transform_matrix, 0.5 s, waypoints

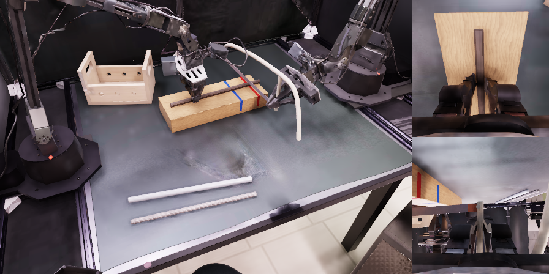R -51 -103 89, -2 92 -39, -100 -1 4, 3. L 92 69 64, 0 -14 -99, 100 2 0, 12. Camera -619 305 596, 68 -26 -68, -36 -93 -1
right matrix: -0.033 -0.999 -0.023 -0.051 -0.387 -0.008 0.922 -0.103 -0.922 0.039 -0.386 0.089; gripper: 0.003
left matrix: -0.020 1.000 0.003 0.092 0.990 0.020 -0.137 0.069 -0.137 0.000 -0.991 0.064; gripper: 0.012

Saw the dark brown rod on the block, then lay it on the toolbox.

right matrix: -0.067 -0.998 -0.011 0.031 -0.377 0.015 0.926 -0.100 -0.924 0.067 -0.377 0.093; gripper: 0.000
left matrix: -0.025 1.000 0.003 0.094 0.990 0.025 -0.138 0.068 -0.138 0.000 -0.990 0.062; gripper: 0.000
